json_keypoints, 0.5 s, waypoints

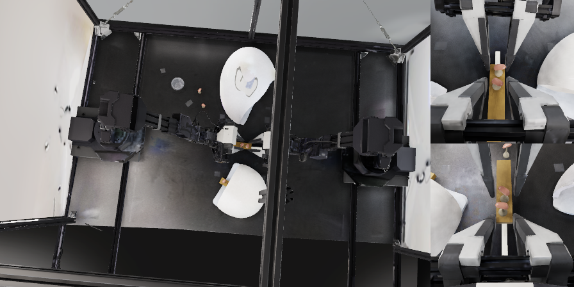R 3 -31 38, 2 80 -60, 100 0 2, 22. L 3 6 59, -1 -77 -63, -100 0 1, 24. Camera -212 64 1488, 15 2 -99, 10 -100 -1
{"right": {"points": [1.0, -127.2, 110.2, -18.4, -31.1, 37.9, 24.1, -31.2, 38.9]}, "left": {"points": [4.3, 99.1, 135.1, -18.8, 6.4, 59.3, 25.2, 6.3, 58.9]}}

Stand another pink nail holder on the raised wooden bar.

{"right": {"points": [1.0, -127.3, 110.2, -7.2, -31.2, 38.2, 12.8, -31.2, 38.6]}, "left": {"points": [20.8, 147.7, 147.9, 2.8, 53.8, 72.0, 47.9, 56.4, 71.4]}}
